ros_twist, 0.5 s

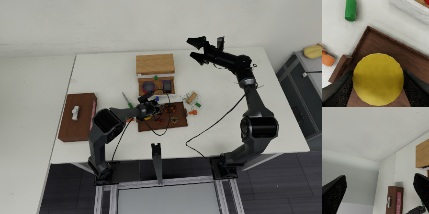R 428 -137 400, 61 78 -12, 18 -28 -94, 96. L 308 93 33, 33 22 -92, 53 -85 -1, 69. Camera -171 18 954, 49 -1 -87, -5 -100 -1

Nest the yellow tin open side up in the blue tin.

right_twist: {linear: {x: 0.005, y: 0.013, z: -0.004}, angular: {x: 0.01, y: 0.01, z: 0.03}}
right_gripper: {position: 0.097}
left_twist: {linear: {x: 0.057, y: -0.052, z: 0.134}, angular: {x: -0.64, y: 0.09, z: 0.08}}
left_gripper: {position: 0.058}
